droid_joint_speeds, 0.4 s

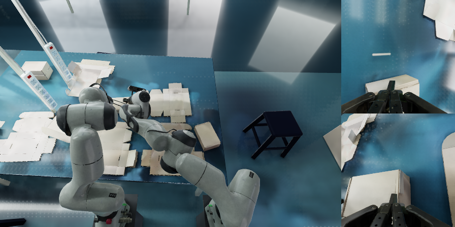R joints 61 78 -41 -50 70 152 9, 707 302 72, 47 44 -77, 12 -89 -43, 0. L joints -3 35 14 -111 -67 170 -24, 682 485 68, 50 4 -87, 86 7 50, 0. Camera -138 -7 1170, 56 0 -83, 1 -100 1

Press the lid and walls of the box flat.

[0.01, -0.01, 0.01, -0.02, 0.01, 0.01, -0.02, 1.00, 0.00, 0.00, 0.00, 0.00, 0.00, 0.00, 0.00, 1.00]
